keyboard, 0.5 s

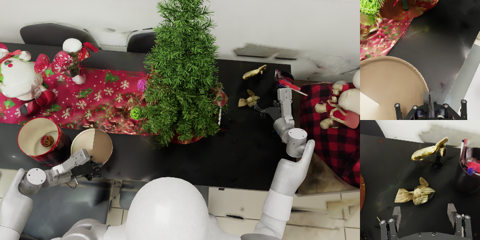R 366 1140 518, -16 57 80, 98 0 19, 71. L -290 1190 283, 66 65 38, 50 0 -87, 2. Camera 1299, 2 93 37, 100 -2 0

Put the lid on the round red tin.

L> r30 w1 x2
